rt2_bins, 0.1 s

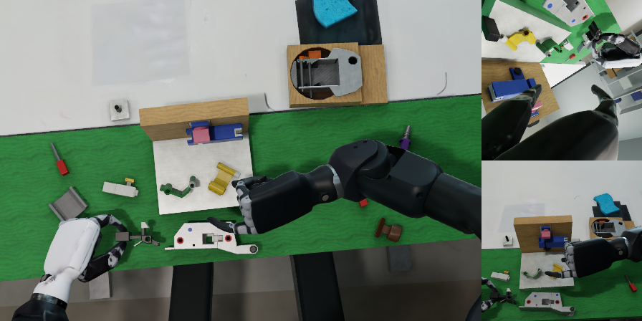R 383 37 149, 30 80 -53, -72 55 41, 65, tips 6 84 175, 8 166 187, -6 94 121, -25 98 124, -43 98 120. L 339 218 54, 4 -71 -71, 100 1 5, 15, tips 4 119 162, 5 160 167, 14 113 108, 34 116 106, 51 119 104. Camera 306 23 1218, 13 -1 -99, -5 -100 0

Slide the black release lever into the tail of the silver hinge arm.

0 125 127 122 121 119 138 54 128 128 128 128 128 128 128 128 128 128 128 128 128 128 128 128 128 128 128 128 128 255 128 128 128 128 128 128 128 128 128 128 128 128 128 128 128
